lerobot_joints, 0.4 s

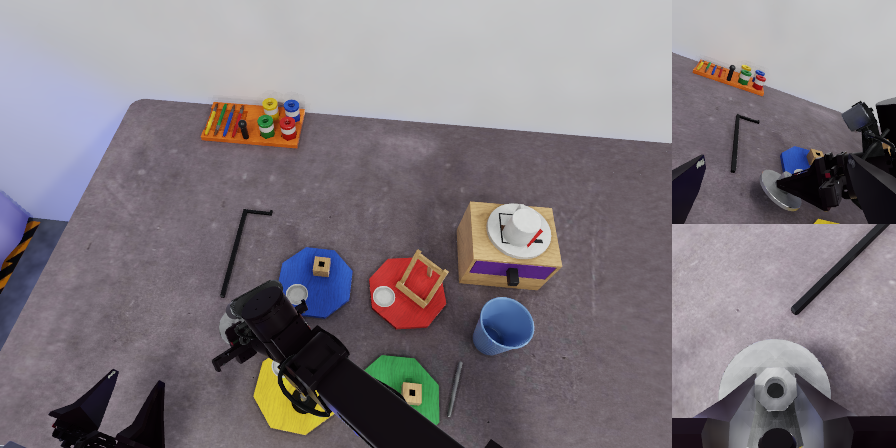R joints 52 131 100 -11 -7 14, 358 188 65, 34 66 -67, 70 -65 -28, 24. L joints 1 2 11 -13 11 -23, 225 276 192, 98 -17 -8, -13 -91 40, 91. Camera 152 -4 782, 51 7 -86, 12 -99 -1
{"right_j1.pos": 52.3, "right_j2.pos": 130.8, "right_j3.pos": 99.8, "right_j4.pos": -11.1, "right_j5.pos": -6.9, "right_j6.pos": 14.2, "right_grip.pos": 27, "left_j1.pos": 0.7, "left_j2.pos": 1.9, "left_j3.pos": 10.7, "left_j4.pos": -13.4, "left_j5.pos": 10.9, "left_j6.pos": -22.9, "left_grip.pos": 100}

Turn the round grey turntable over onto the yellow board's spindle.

{"right_j1.pos": 46.3, "right_j2.pos": 119.9, "right_j3.pos": 78.2, "right_j4.pos": 18.7, "right_j5.pos": -27.9, "right_j6.pos": 44.1, "right_grip.pos": 15, "left_j1.pos": 3.8, "left_j2.pos": 15.7, "left_j3.pos": 4.5, "left_j4.pos": 11.3, "left_j5.pos": 26.0, "left_j6.pos": -17.1, "left_grip.pos": 100}
